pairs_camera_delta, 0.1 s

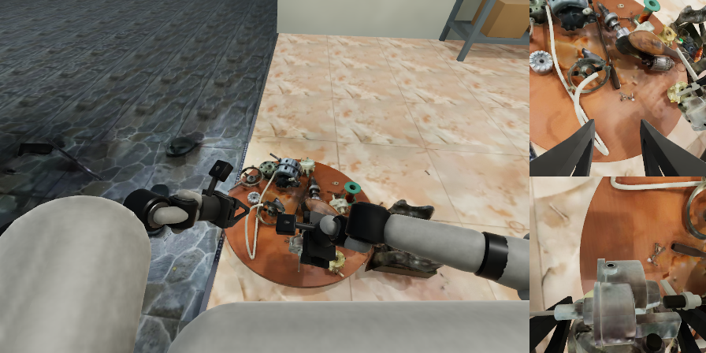R 101 174 657, -31 50 81, 14 -82 55, 78. L -60 81 661, 65 10 75, 73 22 -65, 36. Base. Camera 744, -1 -69 -73

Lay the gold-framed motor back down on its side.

R: position x=-9 y=+8 z=-3 rotation rx=+1.1 ry=+5.9 rz=-4.6 grip=-40 | L: position x=-15 y=-1 z=-1 rotation rx=-3.5 ry=-6.6 rz=-0.9 grip=-7 | base forward=+0 left=+0 turn_left=+0.0
